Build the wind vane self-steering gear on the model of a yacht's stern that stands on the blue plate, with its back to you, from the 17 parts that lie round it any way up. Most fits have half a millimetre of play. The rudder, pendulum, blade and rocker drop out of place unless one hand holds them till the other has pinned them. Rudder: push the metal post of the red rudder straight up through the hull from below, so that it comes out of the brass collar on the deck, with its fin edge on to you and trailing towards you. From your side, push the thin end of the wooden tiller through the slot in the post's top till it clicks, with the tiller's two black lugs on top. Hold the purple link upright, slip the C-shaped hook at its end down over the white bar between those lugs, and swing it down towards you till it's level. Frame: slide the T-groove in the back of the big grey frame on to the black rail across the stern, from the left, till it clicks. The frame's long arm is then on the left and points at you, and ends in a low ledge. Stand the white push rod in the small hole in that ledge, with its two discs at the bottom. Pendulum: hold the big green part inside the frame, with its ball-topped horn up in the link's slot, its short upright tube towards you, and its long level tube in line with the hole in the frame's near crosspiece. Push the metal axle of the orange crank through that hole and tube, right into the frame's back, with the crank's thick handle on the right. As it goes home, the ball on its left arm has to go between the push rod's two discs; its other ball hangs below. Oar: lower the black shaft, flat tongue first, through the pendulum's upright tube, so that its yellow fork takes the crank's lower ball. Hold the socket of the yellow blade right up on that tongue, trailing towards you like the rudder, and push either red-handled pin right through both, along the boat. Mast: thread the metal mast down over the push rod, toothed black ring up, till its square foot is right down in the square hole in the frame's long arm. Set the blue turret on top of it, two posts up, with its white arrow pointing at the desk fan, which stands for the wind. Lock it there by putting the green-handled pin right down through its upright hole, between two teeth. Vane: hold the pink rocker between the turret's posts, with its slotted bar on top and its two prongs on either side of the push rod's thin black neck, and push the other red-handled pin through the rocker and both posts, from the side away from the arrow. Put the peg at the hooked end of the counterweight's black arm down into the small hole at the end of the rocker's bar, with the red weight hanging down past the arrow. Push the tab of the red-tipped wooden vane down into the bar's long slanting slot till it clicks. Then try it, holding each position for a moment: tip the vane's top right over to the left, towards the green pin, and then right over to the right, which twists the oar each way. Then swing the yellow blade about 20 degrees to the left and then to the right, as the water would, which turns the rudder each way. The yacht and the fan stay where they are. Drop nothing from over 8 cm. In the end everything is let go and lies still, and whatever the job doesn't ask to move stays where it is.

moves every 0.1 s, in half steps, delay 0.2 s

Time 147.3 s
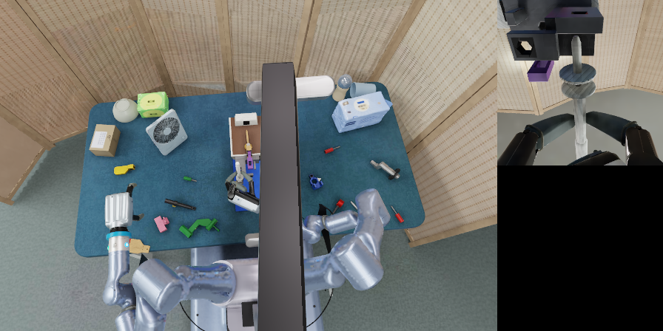C568 R492743344495474596400499494008e593730305 L406760323520586547479457588093e435727205

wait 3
R499504498497500502497
R499508498
R499512498
R502514499
R502512499
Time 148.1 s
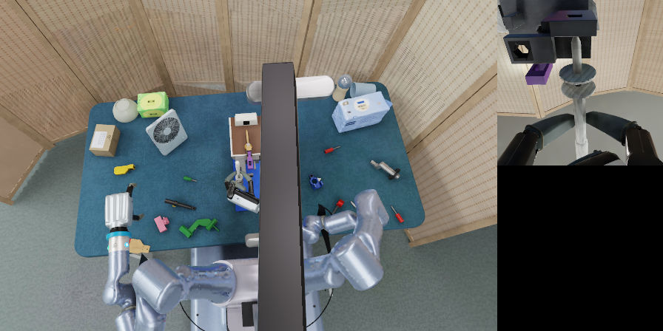C568 R491744344495476597400498494008e592730305 L406760323520586547479457588093e435727205

R502514499
R501512497
R500506496
R500506496
R500506496
